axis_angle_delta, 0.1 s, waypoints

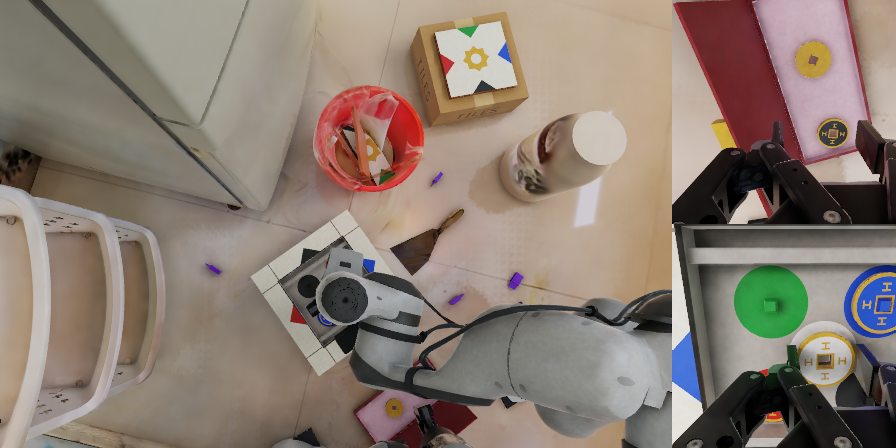R 322 15 96, 0 0 -100, -10 99 0, 44. L -16 -11 150, 0 0 -100, 98 -20 0, 56. Camera 373 42 1100, 8 -11 -99, -49 -87 5

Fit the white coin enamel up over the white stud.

right position: 0.1 0.0 -0.6; rotation: -0.48 -0.63 0.61 0.1; gripper: 0.4
left position: -0.1 0.0 0.0; rotation: -0.40 0.52 0.76 0.4; gripper: 5.6
